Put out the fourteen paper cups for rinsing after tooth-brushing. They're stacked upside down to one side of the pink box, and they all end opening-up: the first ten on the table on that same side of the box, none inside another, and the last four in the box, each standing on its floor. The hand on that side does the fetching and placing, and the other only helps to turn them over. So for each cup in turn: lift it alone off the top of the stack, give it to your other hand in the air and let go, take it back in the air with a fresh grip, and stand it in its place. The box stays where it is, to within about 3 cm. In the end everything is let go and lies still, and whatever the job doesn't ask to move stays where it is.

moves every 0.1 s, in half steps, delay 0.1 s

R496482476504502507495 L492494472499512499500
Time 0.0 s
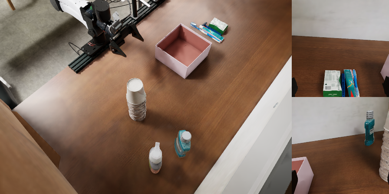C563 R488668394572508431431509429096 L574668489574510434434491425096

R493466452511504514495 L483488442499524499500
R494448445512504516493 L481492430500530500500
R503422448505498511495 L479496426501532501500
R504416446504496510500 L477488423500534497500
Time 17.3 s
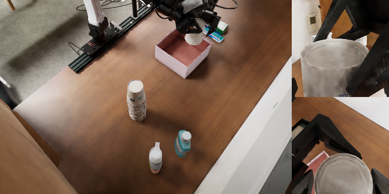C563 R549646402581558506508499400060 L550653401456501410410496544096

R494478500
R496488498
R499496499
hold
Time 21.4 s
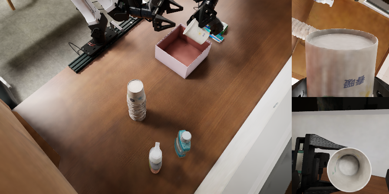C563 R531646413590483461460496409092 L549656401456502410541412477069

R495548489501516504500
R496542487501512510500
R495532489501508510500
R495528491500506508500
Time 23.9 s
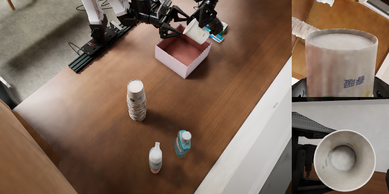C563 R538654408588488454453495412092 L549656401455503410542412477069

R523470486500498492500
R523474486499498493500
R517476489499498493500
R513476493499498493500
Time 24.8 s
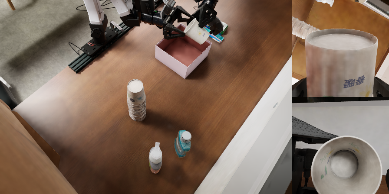C563 R542652407588487454453495412092 L549656401455503410542412477069

R503488497
R501494499
hold
hold
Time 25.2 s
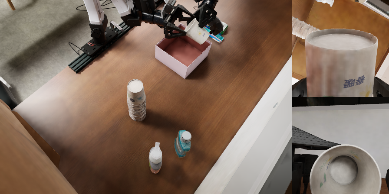C563 R542651406588486454453495412092 L549656401455503410542412477069

hold
R500498500500500500495
R500498500500500500495
R499498499500500500490
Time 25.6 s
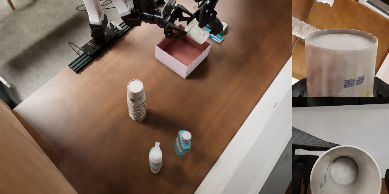C563 R542650406588485455454496412088 L549656401455503410542412477069

R499500499500500500490
R500498500500500500490
R501498504500498500490
R500498506500498500490
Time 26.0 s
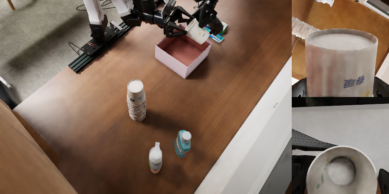C563 R542650405587485454453496412076 L549656401456503410542412477069

R500498506500498500490
R501498504500498500495
R500498503499498499495
R500498503499498499495 L500500500500500500524
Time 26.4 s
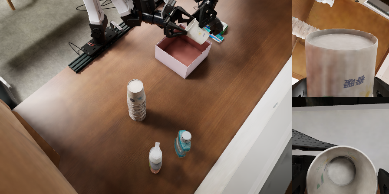C563 R542650405587486454453496412075 L549656401456503410542412476069

R500498503500498500505 L500500500500500500524
R485498476 L500500500500500500513
R470498445
R468498443
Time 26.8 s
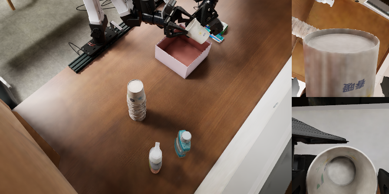C563 R541649402588485455453496412075 L549656401456503410542412476091

R466512441
R468524440503498506500
R473528448504498507500
R487536449514500520500
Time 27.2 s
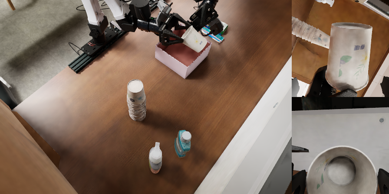C563 R536648392587484453452496413075 L549656401456503410542412476091

R500544442522502532500
R501514455515504519500
R507488449512506510500 L500500500478500460500
R510502438516510520500 L500500500458500418500
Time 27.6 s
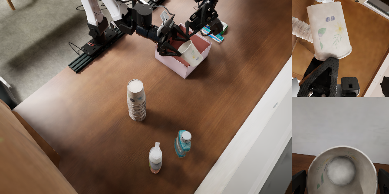C563 R536656383587506451451498413075 L549656401456503410539411478091

R506506445512510516500 L500500500461500424500
R510508441512510516500 L500500500453500407500
R513532432519510526500 L500500500445500392500
R510530441515510522500 L500500500456500413500
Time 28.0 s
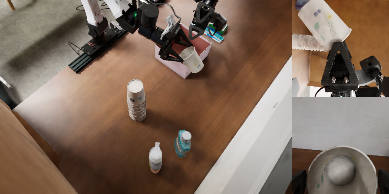C563 R538657375584520449448499415075 L550656401456503410503400496091

R512524437515510522500 L500500500450500404500
R513530430519512529500 L500500500443500391500
R511524439515510522500 L500500500454500411500
R510526435512512522500 L500500500449500400500
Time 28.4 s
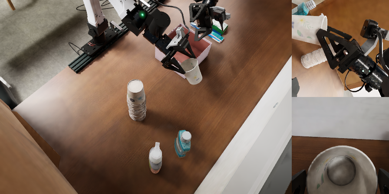C563 R540661366576539449444500417075 L550655401456502410457412519091

R512534428516512529500 L500500500443500388500
R510530438514510523500 L500500500453500410500
R507530432512512524500 L500500500449500400500
R509536425516512532500 L500500500443500388500
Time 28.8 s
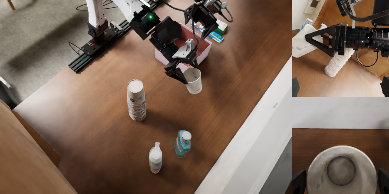C563 R542664357567556452441501420075 L550653401456502410420453538091

R509530434509510524500 L500500500453500410500
R509534428511510526500 L500500500469500441500
R506542425516512534500 L500500500485500470500
R507532432508510526500 L500500500492500486500
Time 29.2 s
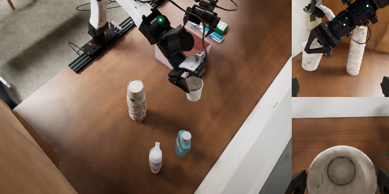C563 R545668348555572458437502422075 L550653401456502410411492544091

R503546434506512527500 L500500500496500493500
R499558438513512534500
R503578439508510526500
R500594448501508516500
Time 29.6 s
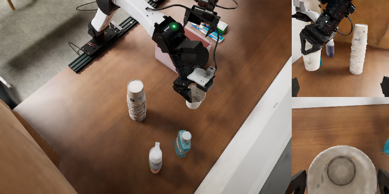C563 R547673340543582462434500425075 L550653401456502410410496544091

R491596464497504511500
R489574477498502510500
R481580488501502513500
R480586491502502514500
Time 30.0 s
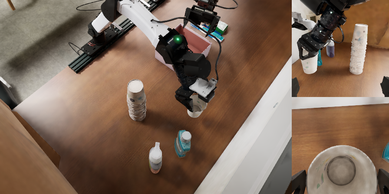C563 R548679336544580459433499426075 L550653401456502410410496544091

R480590494502502514500
R480588494502502514500
R479582495502502514500
R479576495502502514500
